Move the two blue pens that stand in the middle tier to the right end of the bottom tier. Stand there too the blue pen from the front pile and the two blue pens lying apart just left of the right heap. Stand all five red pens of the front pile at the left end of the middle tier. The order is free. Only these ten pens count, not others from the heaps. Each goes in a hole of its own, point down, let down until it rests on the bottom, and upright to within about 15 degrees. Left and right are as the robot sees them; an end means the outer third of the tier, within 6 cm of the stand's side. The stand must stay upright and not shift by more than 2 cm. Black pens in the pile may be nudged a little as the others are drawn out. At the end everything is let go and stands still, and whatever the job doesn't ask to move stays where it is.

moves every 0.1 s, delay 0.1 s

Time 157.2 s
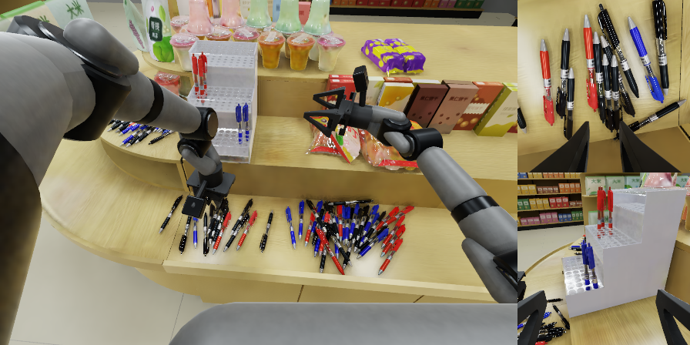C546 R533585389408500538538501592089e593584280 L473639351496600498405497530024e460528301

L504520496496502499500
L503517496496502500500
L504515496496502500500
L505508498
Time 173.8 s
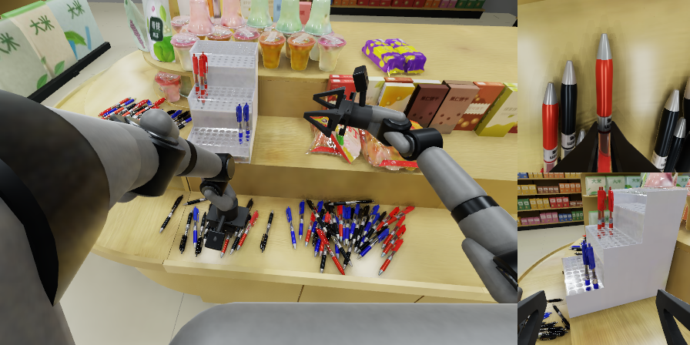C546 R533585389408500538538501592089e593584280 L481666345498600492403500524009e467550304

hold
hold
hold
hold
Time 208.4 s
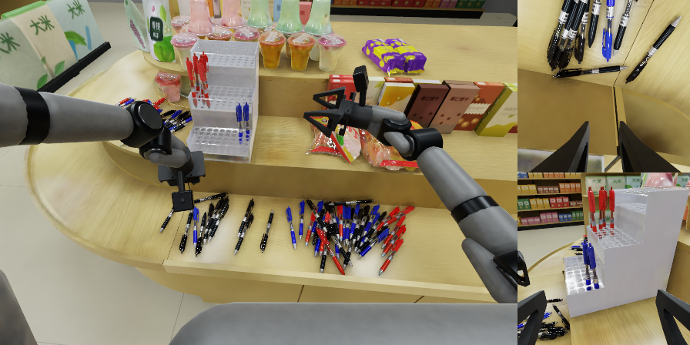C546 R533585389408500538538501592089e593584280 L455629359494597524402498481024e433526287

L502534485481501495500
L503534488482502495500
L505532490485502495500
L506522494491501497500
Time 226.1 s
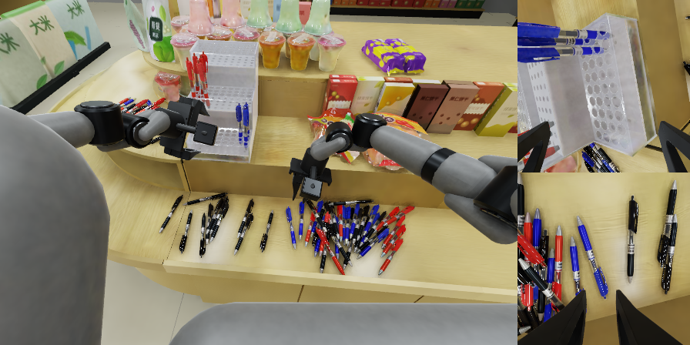C546 R529637352482596480403486518024e584564297 L465599380547565559480573435090e417535273

R495522498507487491500e484500507 L486499501490500483500
R498520501507488491500 L488498502491500483500
R498519503506491493500 L491497502491500482500
R496521501504493495500 L493497501491500482500
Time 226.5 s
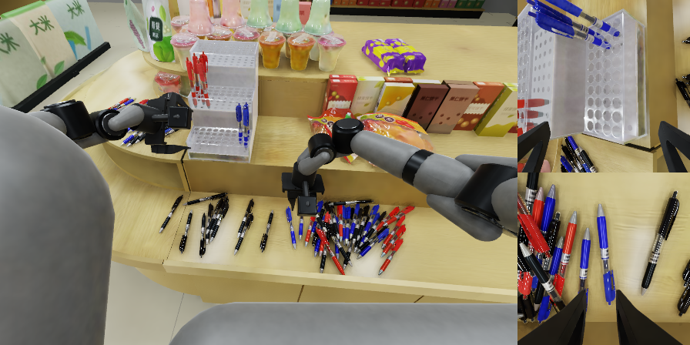C546 R528644352497599488400498502024e580565299 L458597381559561553496567426090e417538274

R496522498501496498500 L491497502491500482500
R496520497 L491497502491501482500
R497513499 L491497503492500482500
R497509499 L493497502492500482500
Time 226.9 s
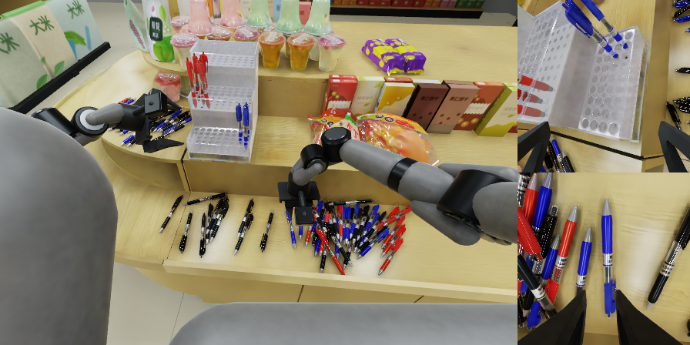C546 R528652352502599490400502497024e576568299 L453596382573550546513556418090e419544277

R497505499 L493497502491501482500
R497502499 L492496502492501482500
R498501499 L492496502492501482500e508522507
R498501499 L492497502492501483500
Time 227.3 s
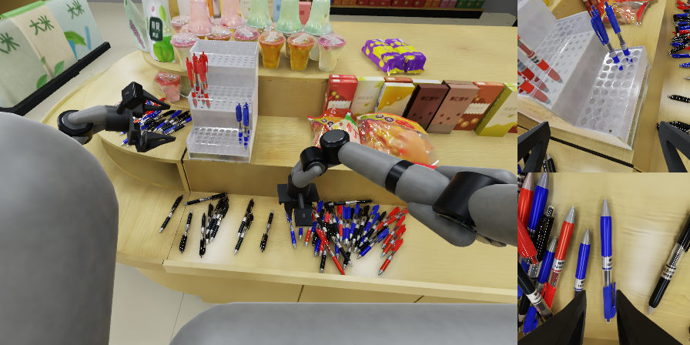C546 R528653352502599490400501497024e575569299 L447593383584536541526540412090e422552281

R498501500 L492498501491500482500
R498502499 L492497501491500482500
R498501500 L497498501495500489500
L498496502496501490500
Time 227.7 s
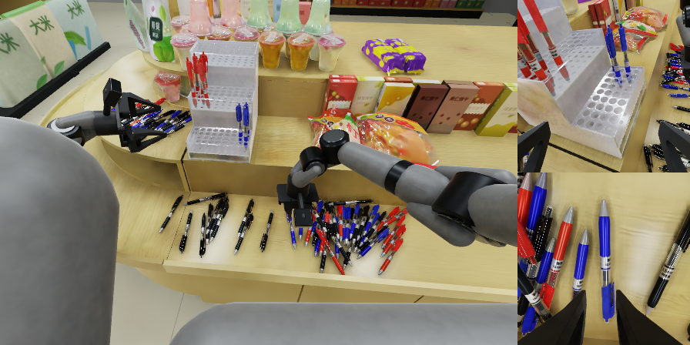C546 R527653352501599490400501497024e575569299 L441593384590520539535522409090e426558284

L496494501495501489500
L495495502495500489500
L499495501498501493500
L500495501498501493500
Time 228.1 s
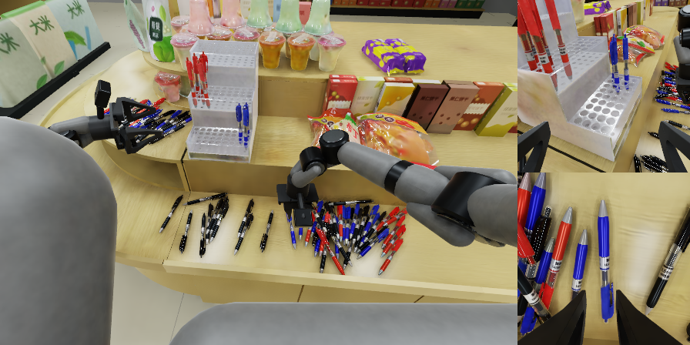C546 R527653352501599490400501497024e575569299 L439593383592512538537511408090e428560286

L499493502497501492500
L496493502497500491500
L500493502499501495500e503505502
L502494502499501496500e501506500
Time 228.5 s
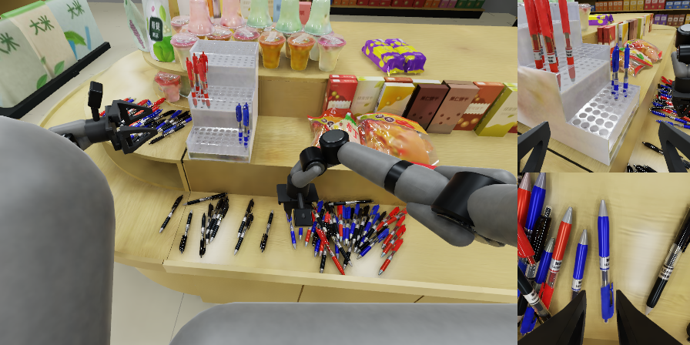C546 R527653352501599490400501497024e574569299 L437591383592504539539503408090e430561288

L502496500499502496500
L503500499499502497500
L504501500
L503498501
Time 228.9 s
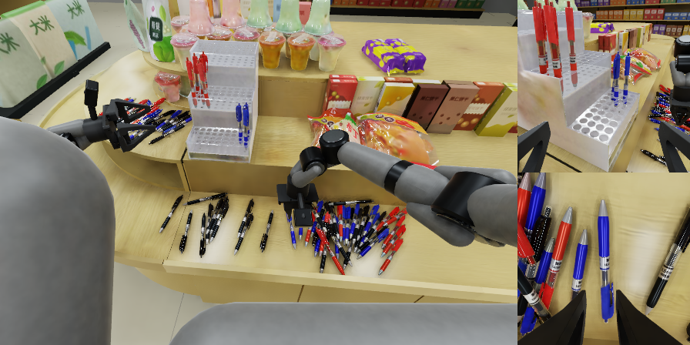C546 R527653352501599490400501497024e574569299 L436590384592500539539500408090e431562289

L503498501
L503499500
L503497501
L502497501
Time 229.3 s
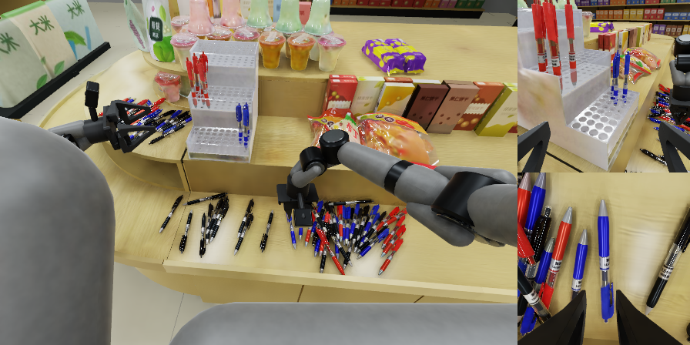C546 R527653352501599490400501497024e574569299 L436591383592500539539500408090e431562289

L502498501
hold
hold
hold
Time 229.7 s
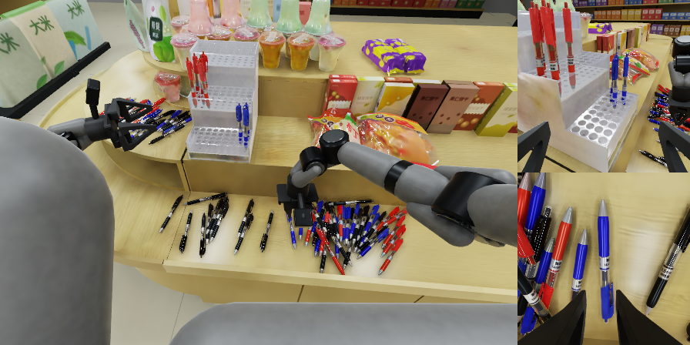C546 R527653352501599490400501497024e574569299 L437590384593500538538500407090e431562289

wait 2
R500506499
R499511499501499500500
R497518497
R496520497500498500500
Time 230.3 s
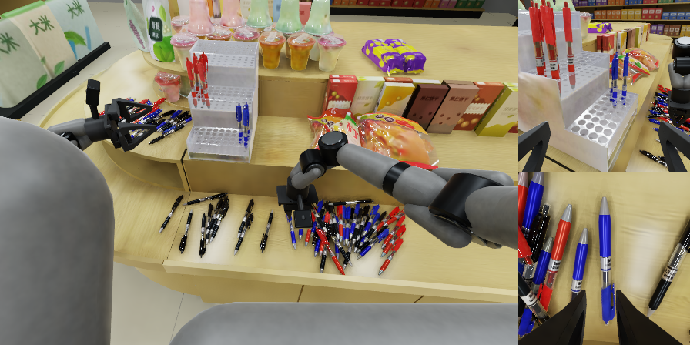C546 R527656353501600491400501496024e573570299 L437590384593500538538500407090e431562289

R497518497
R496510498
R497508499
R499508500
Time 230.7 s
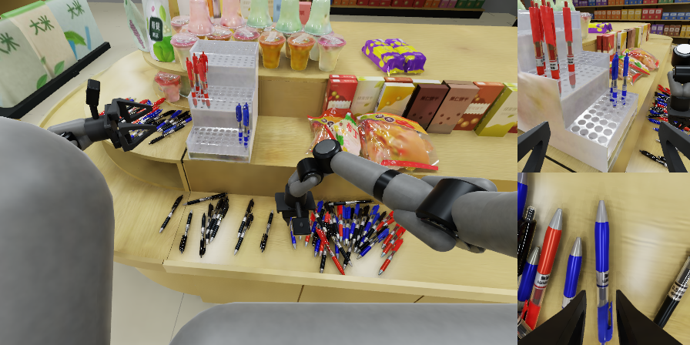C546 R527661352502600491400501494024e570573299 L437590384593500538538500407090e431562289

R499509499
R499509498
R498508498
R498507499
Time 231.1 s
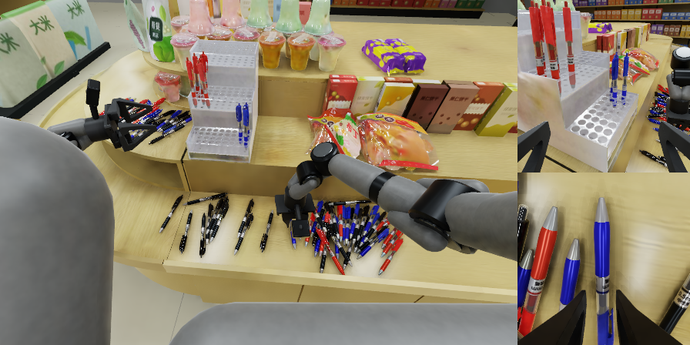C546 R527664352502600491400501494024e568574299 L437590384593500538538500407090e431562289

R499508499
R499505499500500500476
R498503499500499500476
R499501499500499500491
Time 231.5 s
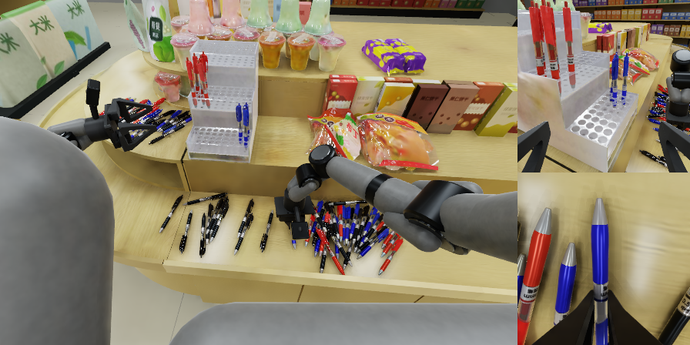C546 R526666352502600491400501494010e567574299 L437590384593500538538500407090e431562289

R500501499500500500491
R501502499500500500491
R501502500
R501502500
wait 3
R500499500
R500496499
R501489500502501500491
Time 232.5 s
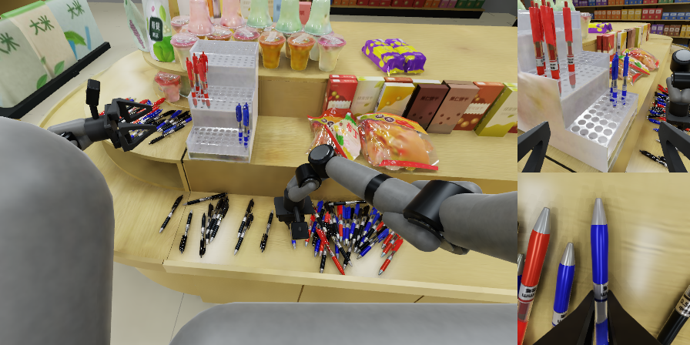C546 R526666352501600491400500494010e567574299 L437590384593500538538500407090e431562289

R501483502503500499491
R502475504507501499491
R501469505511501498491
R499464505514502499491
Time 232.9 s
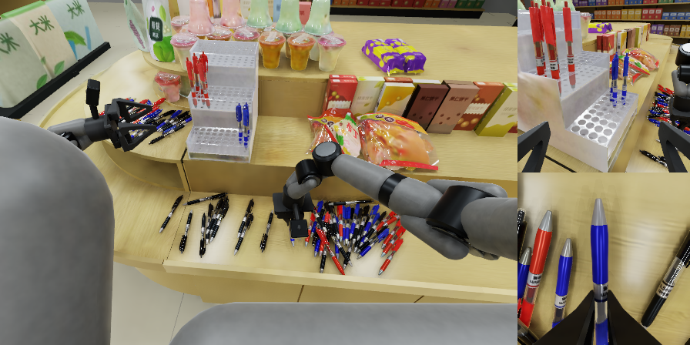C546 R524658351500600497400500494010e575574296 L437590384593500538538500407090e431562289

R499462506517502499491
R497462506518502498491
R495462507519502498491
R493462508519502498491
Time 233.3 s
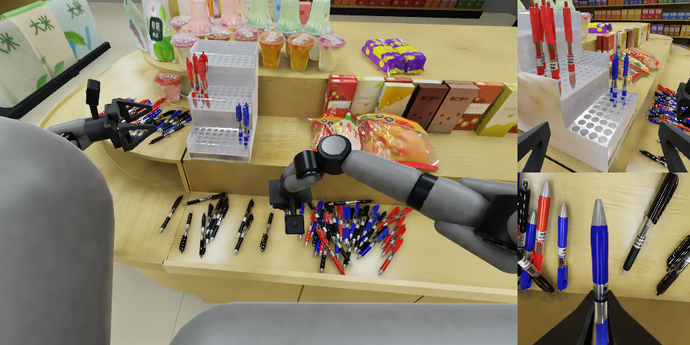C546 R521642353500598521400501497009e587571292 L437590384593500538538500407090e431562289

R492462508519502498491
R490463509519502498491
R488462510519502499491
R488462510519502499491
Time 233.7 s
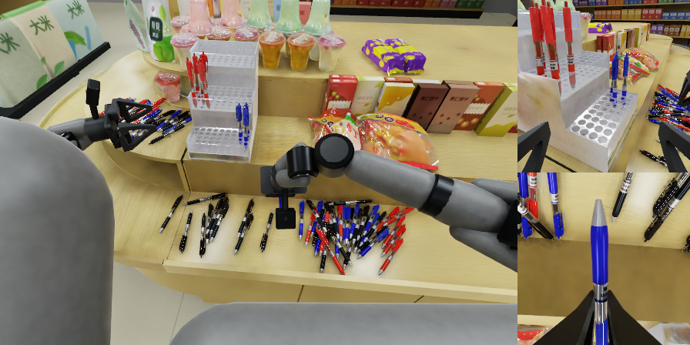C546 R516626357503588547400503500010e591570289 L437590384593500538538500407090e431562289

R487462511519502499491
R485462512519502499491e496493506
R483462513519502500491e493492508
R481459515520501500491
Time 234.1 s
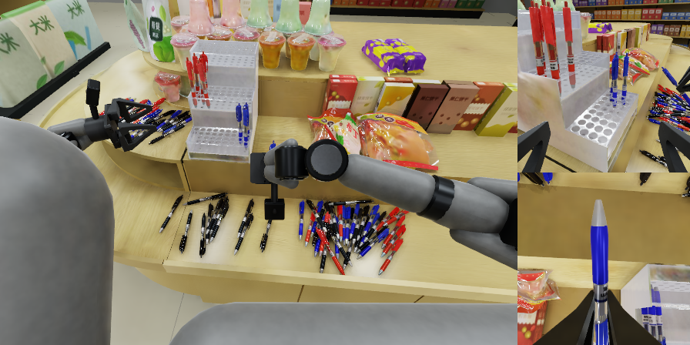C546 R509611362506570571400504503010e590569290 L437590384593500538538500407090e431562289

R481460517520502500491
R480463517519502500491
R479464518519501500491
R482468523519502499491
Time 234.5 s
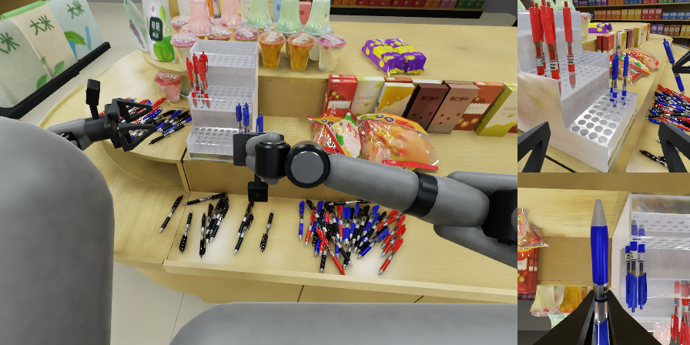C546 R502595370507548588400503506010e584568294 L437590384593500538538500407090e431562289

R482471525519502500491
R482476528519502500491
R483481528517501500491e478486514
R489490518510500500491e486480513
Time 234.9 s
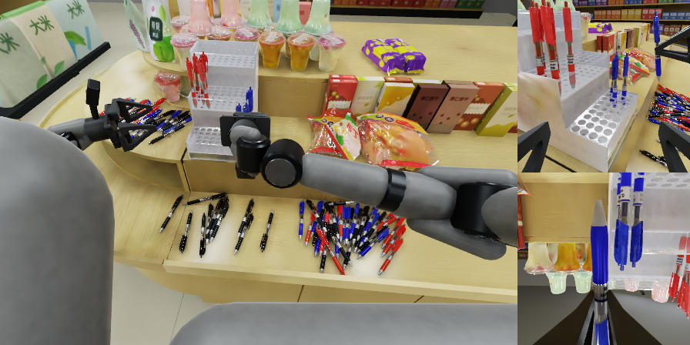C546 R496587381511524596401502511010e577568297 L437590384593500538538500407090e431562289

R492491518510500500491
R493497520511500501491
R494501513507500500491e486491507
R496509506503500500491e490488506
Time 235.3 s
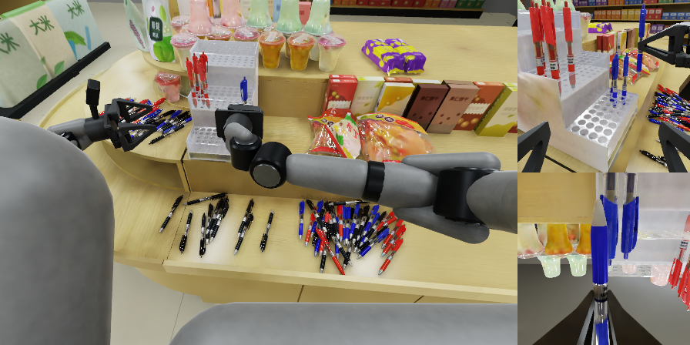C546 R494587387511512599401501511010e571564300 L437590384593500538538500407090e431562289

R497505506503500500491
R499505506503501501491
R498506502
R497508500e492488505
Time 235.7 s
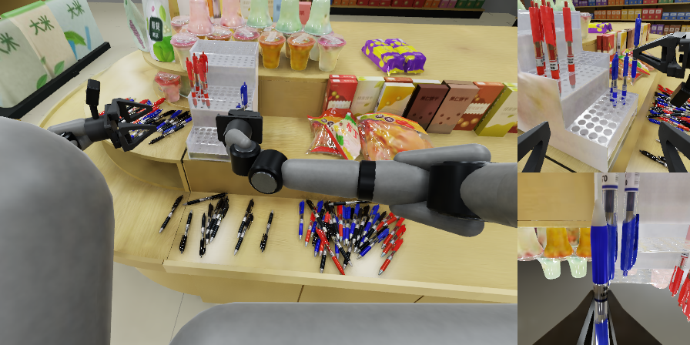C546 R494589389512509599401501512010e569562301 L437590384593500538538500407090e431562289

R498508500e492482506
R499501503
R499498504
R499504500
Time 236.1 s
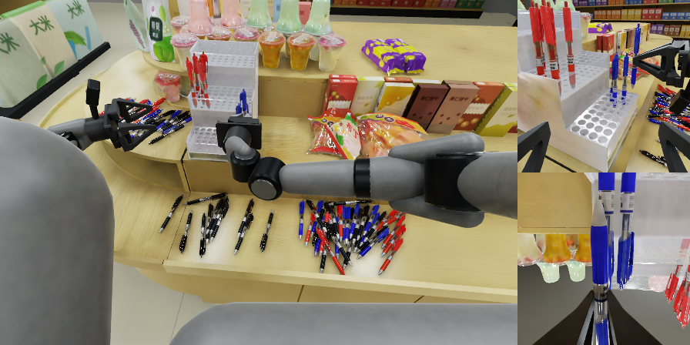C546 R493592389511509599401501511010e566559303 L437590384593500538538500407090e431562289

R500503500e494490503
Re495489503
R499495502
R499494502
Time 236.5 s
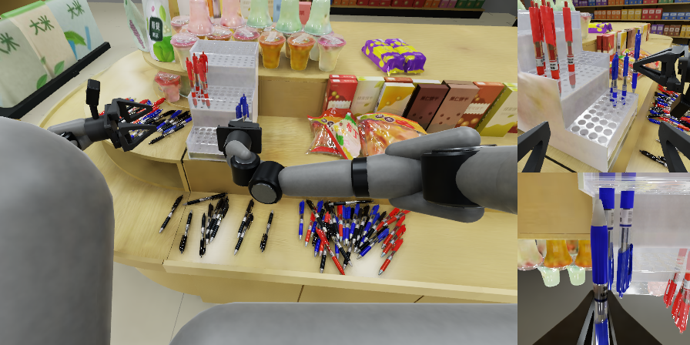C546 R493595388510510599401502510010e565557303 L437590384593500538538500407090e431562289

R500497501
R499499500
hold
hold
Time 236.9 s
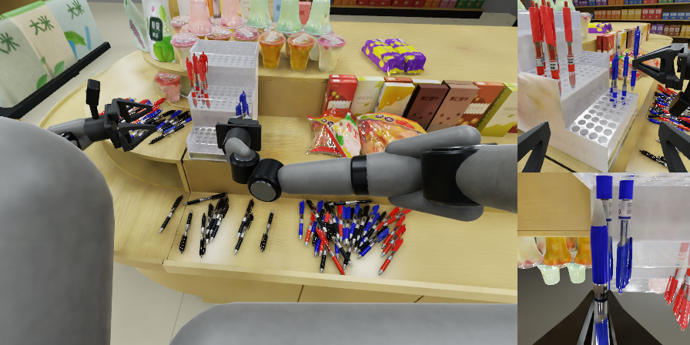C546 R493593389510509599401501510010e565557303 L437590384593500538538500407090e431562289

hold
hold
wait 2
R501502501
R501503501
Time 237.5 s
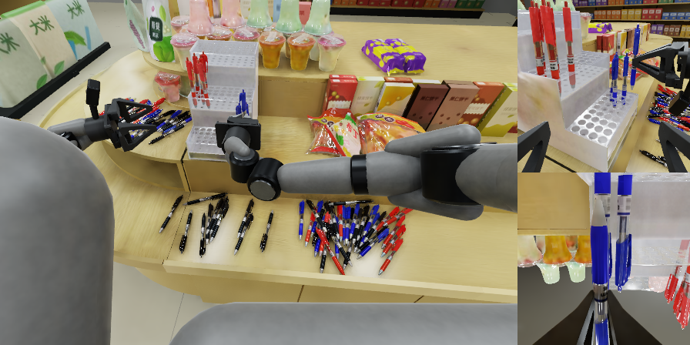C546 R493593389511509599401501511010e565557303 L437590384593500538538500407090e431562289

R501507500
R500510499500500502491e492494502
R499512499e490493502
R498508500
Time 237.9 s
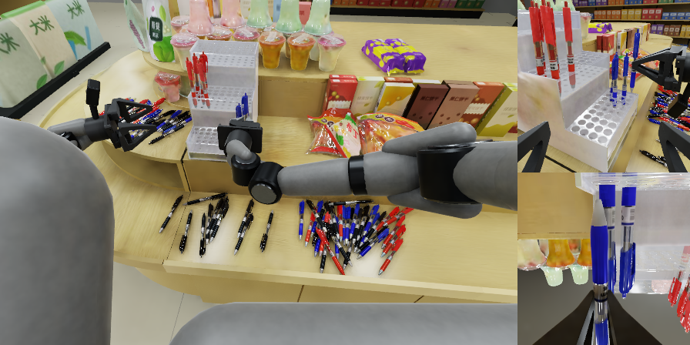C546 R494597389511509599401500512010e563556304 L437590384593500538538500407090e431562289

R497504501
R498509500
R499513499
R498516499e491501500
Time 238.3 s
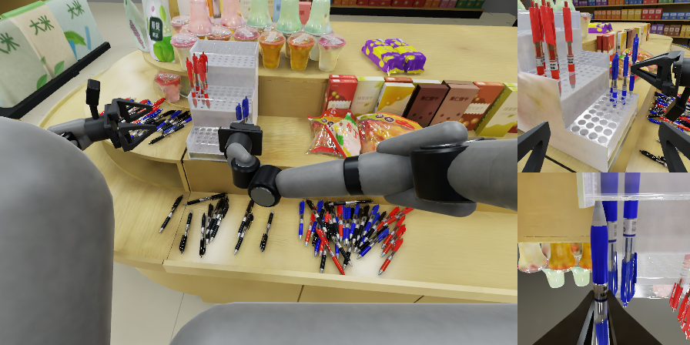C546 R494597390512508599401499513010e561556304 L437590384593500538538500407090e431562289

R498520498e489501500
R499523498498499498491
R500525496497499499491
R501528494496499499491
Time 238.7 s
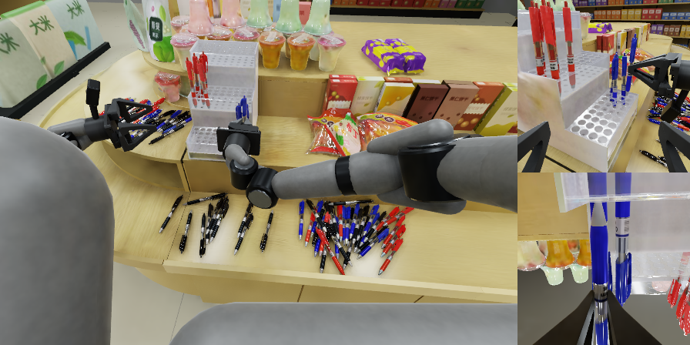C546 R493597391512503599401496512009e557555304 L437590384593500538538500407090e432562290

R502531493495499498491
R503533493494499498491
R504535493494499498491e495507498
R504536493494499498491e494507497
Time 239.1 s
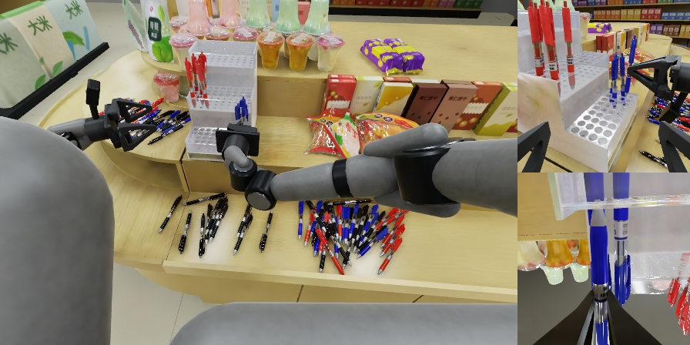C546 R492598391511502599401496511009e556556304 L437590384593500537537500407090e432562290

R505537494493500497491
R506536493493500498491
R507536492492501498491
R508536492492501497491
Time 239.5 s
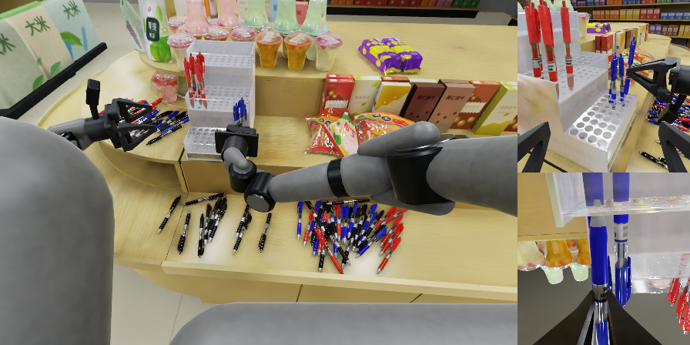C546 R491598391510501599401495510009e554556304 L437590384593500538538500407090e431562289

R508535492492501497491
R508535492492501497491
R507535492492500497491
R506535492492500497491
